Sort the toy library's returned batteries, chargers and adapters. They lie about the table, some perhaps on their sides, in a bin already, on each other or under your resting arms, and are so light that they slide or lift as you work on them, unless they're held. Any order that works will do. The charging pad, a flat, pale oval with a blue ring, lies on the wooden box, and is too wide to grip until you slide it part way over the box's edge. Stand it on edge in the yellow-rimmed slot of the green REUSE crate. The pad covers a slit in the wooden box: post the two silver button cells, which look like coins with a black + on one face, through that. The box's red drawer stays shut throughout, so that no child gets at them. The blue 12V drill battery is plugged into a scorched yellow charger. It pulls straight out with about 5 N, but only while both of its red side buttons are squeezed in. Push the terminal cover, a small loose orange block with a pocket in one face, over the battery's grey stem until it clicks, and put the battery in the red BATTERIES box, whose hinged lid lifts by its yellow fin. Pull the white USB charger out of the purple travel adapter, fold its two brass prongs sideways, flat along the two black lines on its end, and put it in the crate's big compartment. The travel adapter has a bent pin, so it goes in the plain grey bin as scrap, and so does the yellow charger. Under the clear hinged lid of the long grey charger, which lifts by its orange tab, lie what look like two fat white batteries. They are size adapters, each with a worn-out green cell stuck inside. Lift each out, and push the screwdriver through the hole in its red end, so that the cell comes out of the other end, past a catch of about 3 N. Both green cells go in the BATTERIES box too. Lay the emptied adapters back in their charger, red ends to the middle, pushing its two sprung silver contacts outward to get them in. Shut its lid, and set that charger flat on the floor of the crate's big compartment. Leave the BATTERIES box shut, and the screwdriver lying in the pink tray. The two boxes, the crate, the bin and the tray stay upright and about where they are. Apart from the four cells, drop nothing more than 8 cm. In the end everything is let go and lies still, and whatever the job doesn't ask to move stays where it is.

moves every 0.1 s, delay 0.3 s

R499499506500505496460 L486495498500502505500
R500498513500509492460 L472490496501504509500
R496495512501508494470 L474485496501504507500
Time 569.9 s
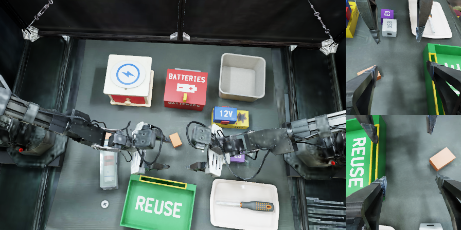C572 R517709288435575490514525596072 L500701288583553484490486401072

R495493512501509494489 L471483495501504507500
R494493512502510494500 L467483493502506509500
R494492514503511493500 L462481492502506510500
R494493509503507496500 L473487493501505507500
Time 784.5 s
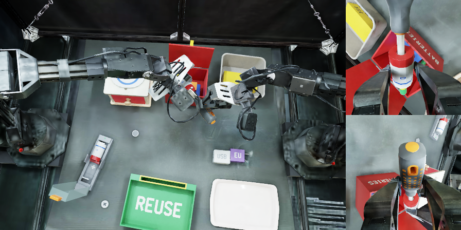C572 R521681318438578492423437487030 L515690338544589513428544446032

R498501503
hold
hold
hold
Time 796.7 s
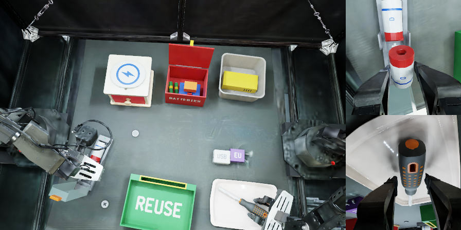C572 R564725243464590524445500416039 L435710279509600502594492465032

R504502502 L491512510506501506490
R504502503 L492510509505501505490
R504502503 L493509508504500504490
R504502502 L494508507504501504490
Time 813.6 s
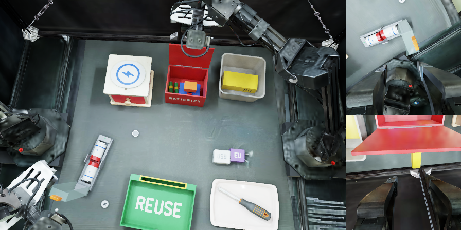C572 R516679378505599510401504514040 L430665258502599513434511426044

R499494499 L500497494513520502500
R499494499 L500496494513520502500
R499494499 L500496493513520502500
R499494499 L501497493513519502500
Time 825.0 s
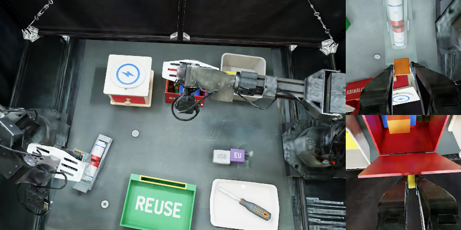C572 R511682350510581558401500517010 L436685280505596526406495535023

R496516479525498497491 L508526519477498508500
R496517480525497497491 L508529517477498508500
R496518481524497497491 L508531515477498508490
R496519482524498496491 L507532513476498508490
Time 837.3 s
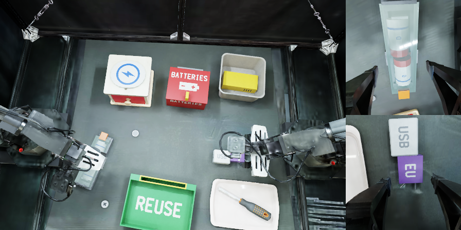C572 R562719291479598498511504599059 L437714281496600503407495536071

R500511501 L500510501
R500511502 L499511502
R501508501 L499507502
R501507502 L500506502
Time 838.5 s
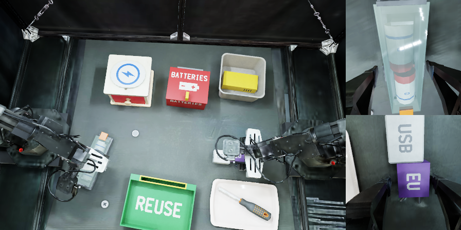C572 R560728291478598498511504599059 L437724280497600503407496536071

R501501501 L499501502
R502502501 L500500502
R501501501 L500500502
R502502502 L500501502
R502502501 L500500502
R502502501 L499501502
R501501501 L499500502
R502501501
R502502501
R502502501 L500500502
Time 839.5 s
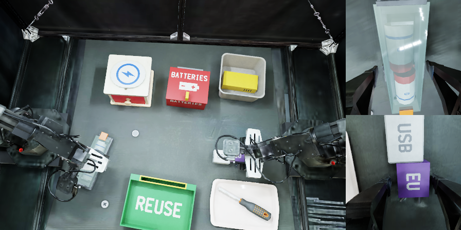C572 R561728291478598498511504599059 L437724280497600503407496536071

R502501501 L500500502
R502501502
R502501501
R502501501
R502501501
R502501502
R502501501
R502501501
R502501501
hold
R501501501500500499469 L500500500500500500472
R501501501500500499469 L500500500500500500472
R500501501500500500481 L500500500500500500484
R500500501500500500488 L501500499500500500489
R500501501500500500488 L501500500500500500489
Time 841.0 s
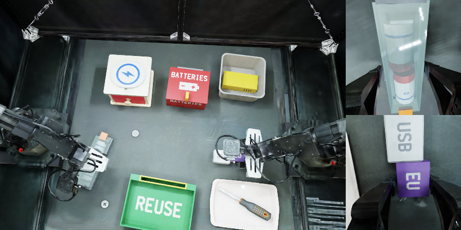C572 R561728291479598498511504599045 L437724281496600504407495535058

R500501501500500500488 L500500500500500500489
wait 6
R500487500 L501487499
R500474501 L502473499
R489460500497501502490 L512463494499506499490
R477453500493501505490 L523459488498511498490
R467458501489502507490 L527468485499515498490
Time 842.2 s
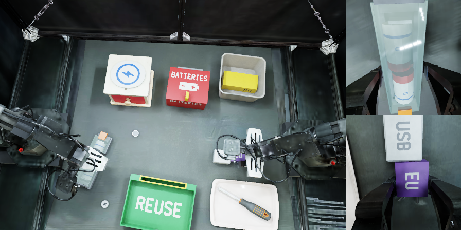C572 R562727291480598499511504599042 L436722281495600504407493535056

R461466502487504507490 L529478484499515497490
R460472501487504507490 L526486485499514498490
R458475501486504507490 L526490484499515498490
R456477501486504508490 L527492483499516499490
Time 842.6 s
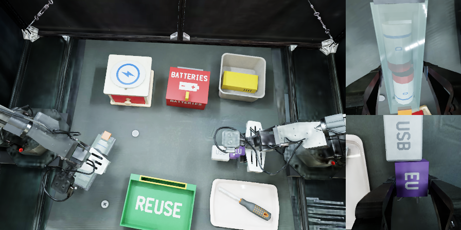C572 R557715293478597491511511599042 L441712279495600505412493547056

R458478502486504508490 L526493483499516499490
R457477502486503508490 L525493483499516499490
R456476502485503508490 L526493482499516498490
R457477502486503507490 L525493483499515498490
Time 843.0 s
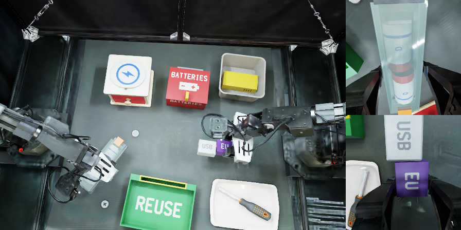C572 R545710294471593478514527595042 L448710275496600505421494561056

R457476503486503507490 L525492482499515498490
R456475502486503508490 L526492482499516498490
R458476502486503508490 L525492482499516498490
R458474502486502508490 L527491481498517498490
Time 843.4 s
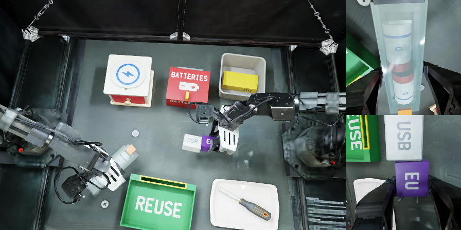C572 R534706296465587466515541590042 L453709272497600506432493573056

R456473503486502509490 L529491480498518498490
R464475502489502508490 L525491483499514498490
R477481500494501506490 L526491482499516498490
R488485499498500504490 L530490479499519498490
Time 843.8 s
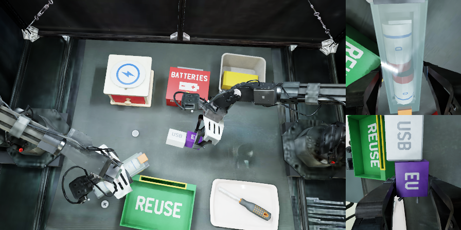C572 R519702297458577452515558580042 L461708268498600506449494586056

R492486498499499504490 L534490477499522498490
R493486498500499504490 L536488476498522498490
R493487497500499504490 L535489476498523498490
R494488497500499504490 L534488476498522498490
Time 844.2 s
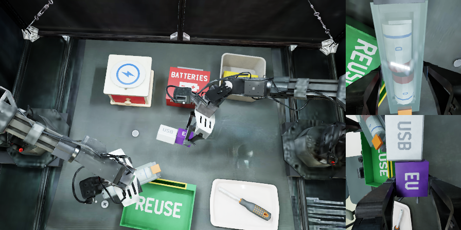C572 R514700298454572448515564576042 L469707264498600506467494594056

R494487498500499504490 L524488481499514497490
R494487498500499504490 L521488483499512497490
R494487498500499504490 L521488483498513497490
R494487497500499504490 L521488483498514497490
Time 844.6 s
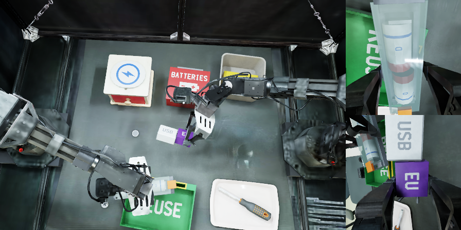C572 R514700298454572448515564576042 L479706259499600506492494600056

R494487497500499503490 L517488485499511497490
R495488498500499503490 L514491487499508498490
R494487498500499504490 L511493487499507498490
R494488498500499504490 L510494488498506497490
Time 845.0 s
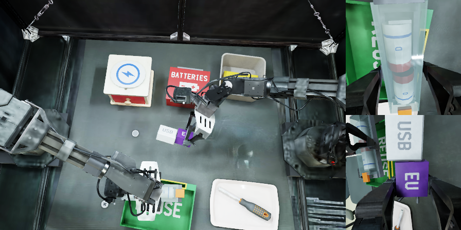C572 R514700298454572448515564576042 L484706256500600505506495600056

R494488497500499503490 L510494488498506497490
R494488498500499503490 L510494488498506497490
R494488498500499503490 L510494488498506497490
R494487498500499504490 L509493489499505496490
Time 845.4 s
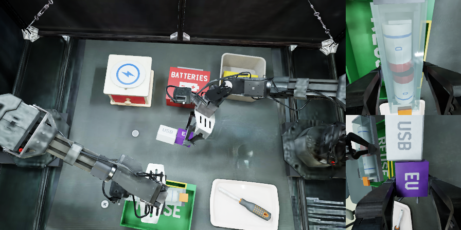C572 R514700298454572448514564576042 L487707255499600506512494599056

R494488498500500504490 L507491490499503496490
R494487497500499504490 L505489491498503496490
R495487498500499503490 L505488490498502497490
R495487498500499503490 L505488491498502497490
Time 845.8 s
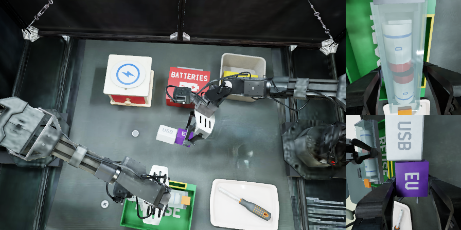C572 R514700298454572448514564576042 L488709254500600506516495599056

R495488498500499503490 L504488491498502497490
R494488497500499504490 L504488492499502497490
R494487497500499504490 L504488491499502497490
R494487498500499503490 L505488492498502496490
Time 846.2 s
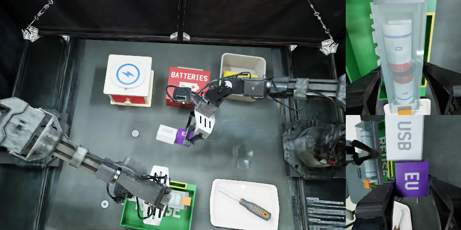C572 R514700298454572448515564576042 L488709254500600505517495598056

R495487498500499503490 L505488491498502496490
R495488498499499503490 L504488491499502497490
R494487498500499504490 L503488493499502497490
R494487498500499504490 L503488492499502497490
R494488498500499504490 L504488492499502497490
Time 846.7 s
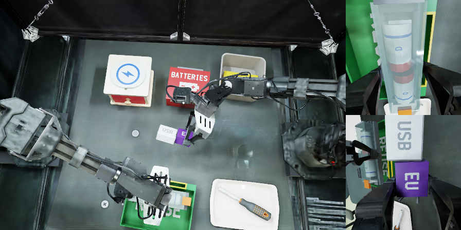C572 R514700298454572448514564576042 L489709253500600505517495598056

R494488498500499504490 L504488492498502497490
R494488498500500503490 L504488492498502496490
R494488498500500503490 L504488491498502496490
R495488498500499503490 L504488492499501497490
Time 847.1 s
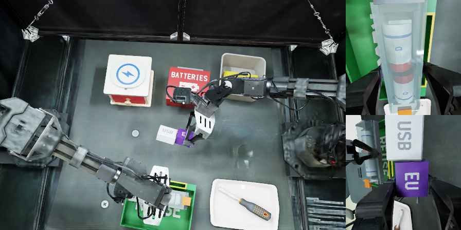C572 R514700298454572448514564576042 L488709254500600505517495598056

R494488498500499504490 L503488493499501497490
R494488498500499504490 L503488492499502497490
R495488498500499503490 L503488492499502497490
R495487498500499503490 L504488492498502497490
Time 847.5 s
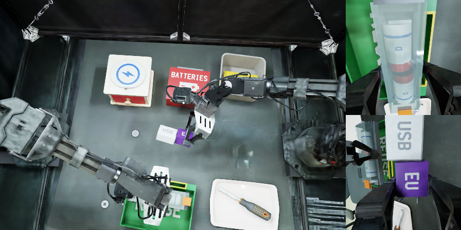C572 R514700298454572448514564576042 L489709253500600505517495598056

R495488498500499503490 L503488492498501497490
R494488498500500504490 L504488492499501497490
R494488498500500504490 L504488492499502497490
R495488498500499503490 L503489492499502497490
R495488498500499503490 L504488492498501497490
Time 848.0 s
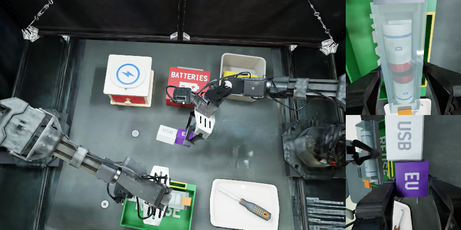C572 R514700298454572448514564576042 L489709254500600505517495598056

R495488497500499503490 L504487492498501496490
R494488498500499503490 L504487492498501496490
R495488498500499503490 L504488492499501497490
R494488498500499503490 L503488492499501497490
R494487498500499504490 L503488492499502497490
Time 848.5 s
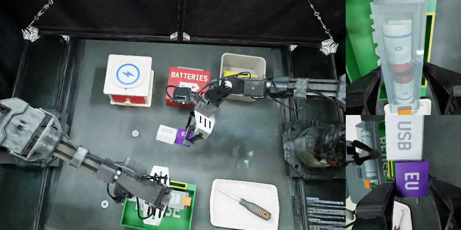C572 R513700298454572448514564576042 L489709254500600505517495598056

R494487498500500504490 L503488492498502497490
R494487498500500504490 L503488492498501497490
R495488497500499503490 L505490488498502494490
R495488497500499503490 L506492485497503491490
R496488497499499503490 L504501485497503492490
R495487498500499503490 L502505486497502494490
R495487497500499503490 L503501490498501495490
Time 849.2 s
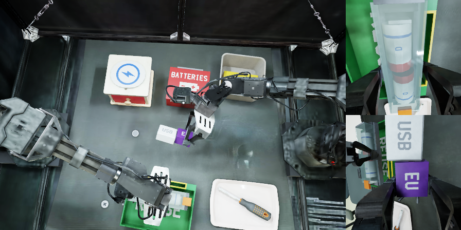C572 R513700298454572448514564576042 L489710253501600505517495598056

R494487498500499504490 L502503492498501497490
R494487498500500504490 L501505493
R494488498500500503490 L501505493
R495487497500499503490 L501503493
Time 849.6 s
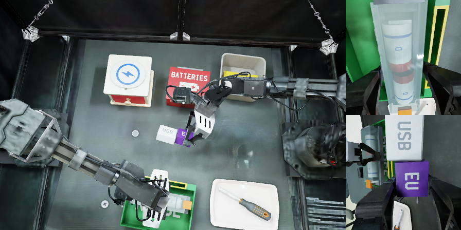C572 R514700298454572448514564576042 L490714251506600503518496598056

R495488498499499503490 L501499493
R495487498500499504490 L502498493
R494488498500499504490 L502499493
R494487498500499504490 L502500493
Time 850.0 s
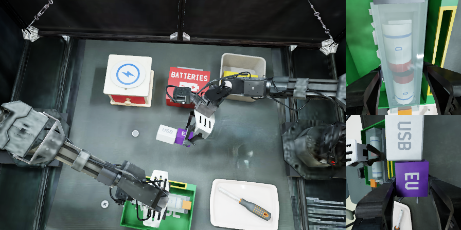C572 R514700298454572448515564576042 L490718251506600503518496598056

R495488498500500503490 L501500493
R494487498500500503490 L501497493
R494487498500499504490 L502494493
R494487498500499504490 L501493493
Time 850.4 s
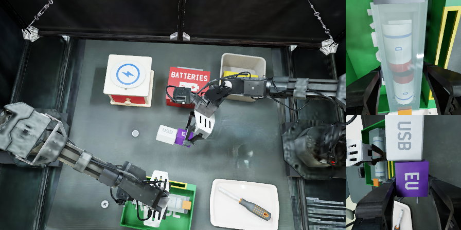C572 R514700298454572448514564576042 L490721251506600503518496598056

R494487498500499504490 L502492494
R494488498500499503490 L501493494
R494487498500499504490 L502492493
R494487498500499504490 L502492493
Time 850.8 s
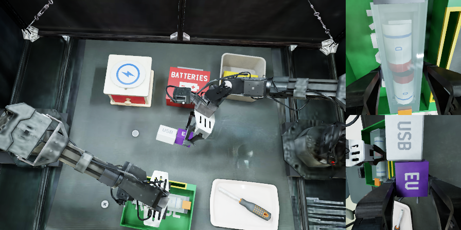C572 R514700298454572448514564576042 L490722251506600503518496598056

R494487498500500504490 L502492493
R494487498500499503490 L502491494
R494487498500499504490 L502491493
R495488498500499503490 L502491493
R495488498500499503490 L501492493
R494487498500500504490 L502491493
R494487498500500504490 L502491493
R495488497500499503490 L502491493499501497490
R495487497500499503490 L503491493499501497490
R495488497500499503490 L502491493
R495487498500499503490 L502491493
R495487498500499503490 L502491493
R494488498499500504490 L502491493
R494487497500500504490 L502491493
R494487498500499504490 L502490493
R495487497500499503490 L502491493
